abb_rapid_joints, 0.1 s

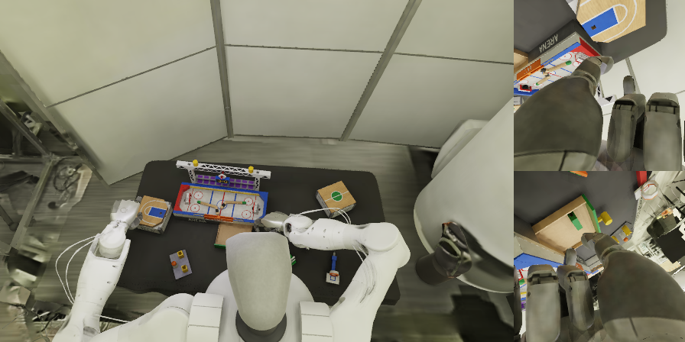R joints 104 -33 -43 103 -65 -16 -2, 383 15 100, -21 47 -86, -93 -36 3, 16, tips -47 -78 195, -43 -99 194, -28 -73 99, -8 -77 94, 10 -84 84. L joints 130 -116 -41 111 -125 5 -1, 407 493 217, 49 13 -86, 84 21 50, 25, tips -49 76 194, -47 108 191, -28 77 99, -7 79 94, 11 85 83. Camera -85 15 1320, 54 2 -84, 7 -100 2
T_ROB_R: MoveAbsJ [103.8,-33.3,-43.3,103.1,-65.5,-16.0,-2.0], vmax, fine, tool0;
T_ROB_R: g_MoveTo 16.1;
T_ROB_R: Set_thumb [-46.8,-77.9,194.6];
T_ROB_R: Set_index [-43.0,-99.3,193.8];
T_ROB_R: Set_middle [-28.3,-73.2,99.3];
T_ROB_R: Set_ring [-8.2,-77.1,94.1];
T_ROB_R: Set_little [10.2,-84.5,84.1];
T_ROB_L: MoveAbsJ [130.1,-116.5,-40.5,111.3,-124.7,4.9,-0.6], vmax, fine, tool0;
T_ROB_L: g_MoveTo 25.0;
T_ROB_L: Set_thumb [-48.7,75.6,193.5];
T_ROB_L: Set_index [-47.1,108.5,191.5];
T_ROB_L: Set_middle [-28.2,76.7,99.1];
T_ROB_L: Set_ring [-7.4,79.1,94.0];
T_ROB_L: Set_little [11.2,85.4,83.4];

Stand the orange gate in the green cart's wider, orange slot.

T_ROB_R: MoveAbsJ [100.9,-24.0,-37.9,97.7,-58.4,-15.8,-10.9], vmax, fine, tool0;
T_ROB_R: g_MoveTo 18.0;
T_ROB_R: Set_thumb [-46.4,-78.5,194.3];
T_ROB_R: Set_index [-42.8,-98.7,193.5];
T_ROB_L: g_MoveTo 26.5;
T_ROB_L: Set_thumb [-48.6,75.8,193.5];
T_ROB_L: Set_index [-46.8,107.9,191.3];
T_ROB_L: Set_ring [-7.5,79.2,93.9];
